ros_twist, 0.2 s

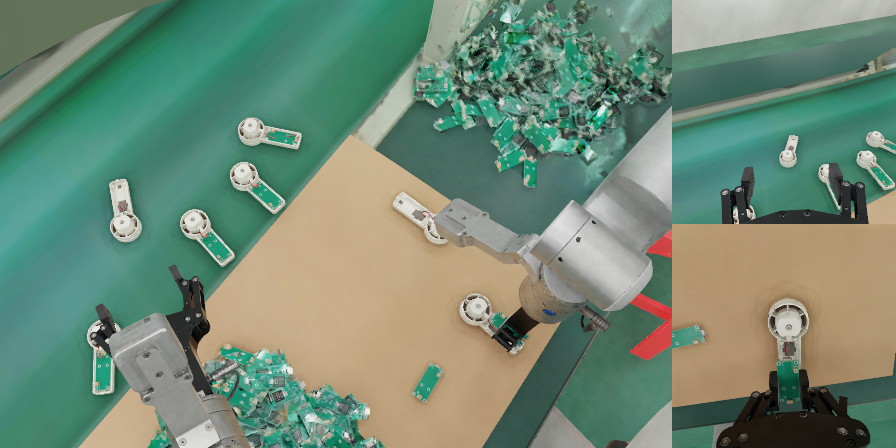R 207 -94 55, 0 1 -100, 9 -100 -1, 18. L 467 219 215, 96 -15 -24, -16 -99 -2, 71. Camera 219 182 804, 29 -25 -92, -65 -76 0

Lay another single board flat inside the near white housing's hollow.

right_twist: {linear: {x: 0.000, y: -0.006, z: -0.019}, angular: {x: 0.00, y: 0.00, z: -0.02}}
right_gripper: {position: 0.006}
left_twist: {linear: {x: 0.000, y: 0.000, z: 0.000}, angular: {x: 0.00, y: 0.00, z: 0.00}}
left_gripper: {position: 0.071}
